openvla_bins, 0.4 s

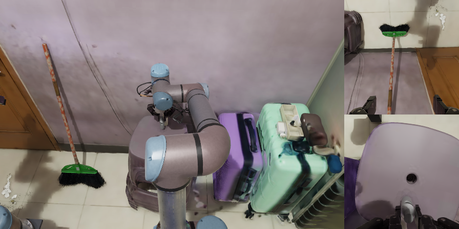R -50 18 1328, 0 64 77, -100 -4 3, 24. L -691 -49 1039, 4 15 99, -100 -5 5, 88. Camera 1717, 0 -64 -77

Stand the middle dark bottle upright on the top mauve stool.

128 130 130 128 128 128 0 128 128 128 128 128 128 255
